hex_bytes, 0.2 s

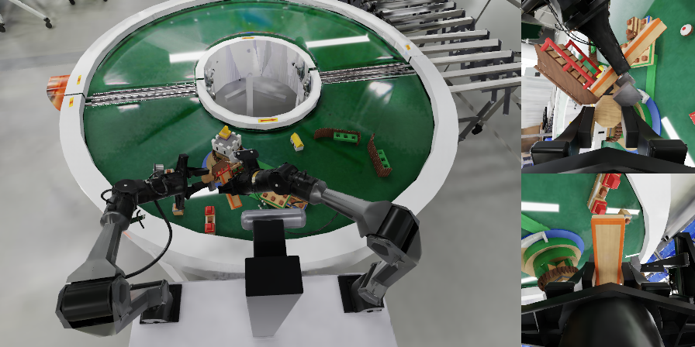R -78 717 448, -65 69 32, -73 -45 -52, 31. L -155 694 460, 73 44 52, -17 85 -49, 29. Camera 920, 1 82 57, 100 -1 0

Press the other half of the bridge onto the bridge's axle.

800800800800800800FFF800800800800800800FFF
